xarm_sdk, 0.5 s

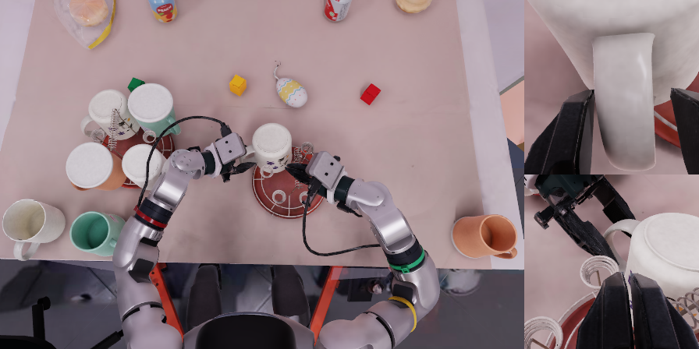R 329 -84 171, 47 78 -41, 86 -51 2, 3. L 385 2 79, 30 -77 -56, -93 -35 -1, 36. Camera 137 -5 853, 26 -3 -97, -2 -100 2
right.set_servo_cartesian([329.1, -84.2, 171.3, 177.7, -65.6, 61.3])
right.set_gripper_position(31)
left.set_servo_cartesian([385.3, 2.1, 79.0, -179.4, -55.9, -69.7])
left.set_gripper_position(365)

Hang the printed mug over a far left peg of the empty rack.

right.set_servo_cartesian([329.8, -91.4, 166.3, 180.4, -64.4, 57.5])
right.set_gripper_position(26)
left.set_servo_cartesian([381.1, 18.1, 100.5, -178.9, -56.1, -70.1])
left.set_gripper_position(378)
